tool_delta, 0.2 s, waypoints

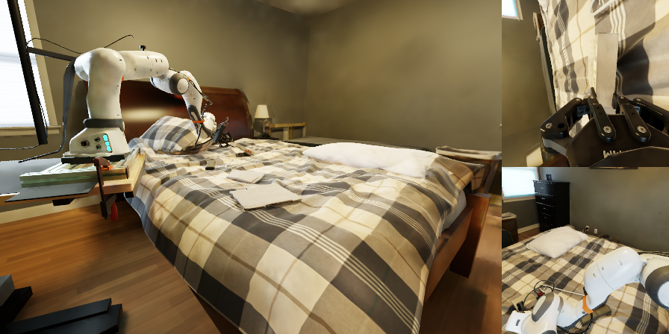R -137 218 1668, 78 50 38, -45 86 -22, 28. Camera 305, 0 23 97, 100 0 0

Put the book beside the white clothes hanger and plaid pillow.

R500508504500500500515
